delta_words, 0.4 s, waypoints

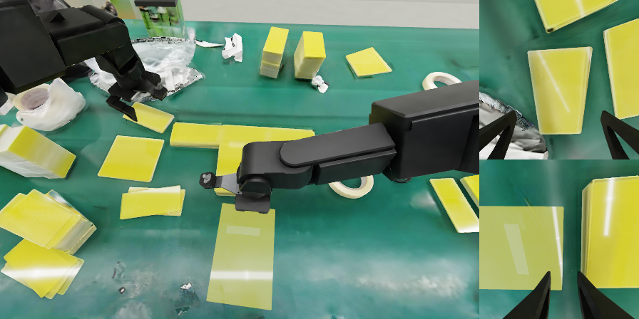R 36 478 163, -1 100 0, 10 0 100, 28. L -267 468 441, 2 100 1, -41 2 -91, 94. Base. Camera 525, 2 87 49, 100 -2 0

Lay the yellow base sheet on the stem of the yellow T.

R left 2 down 32 away 3 tipaway 0 close 1 L left 7 down 34 away 6 tipaway 0 close 1 B500500500
